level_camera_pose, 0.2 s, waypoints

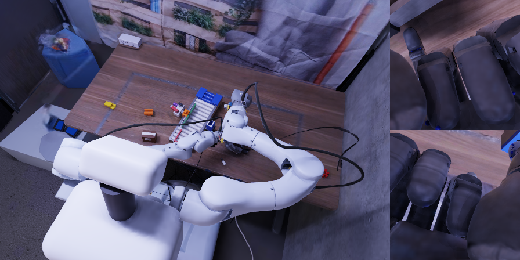R 171 1005 748, -8 96 28, -67 16 -72, 45, tips -54 -136 241, -50 -192 241, -19 -136 143, 4 -133 146, 21 -137 140. L 231 1201 608, 27 95 -14, 51 -1 86, 24, tips -80 149 215, -79 181 216, -35 142 113, -14 142 110, 7 145 107. Camera 1221, 0 86 51, 100 0 0
R543751437492596528433516428045t500500500i500500500m500500500r500500500l500500500 L558800402527595486551499586024t500500500i500500500m500500500r500500500l500500500

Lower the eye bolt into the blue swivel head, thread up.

R543751437492596528433516428047 L557797403527595486551499586027t500501500
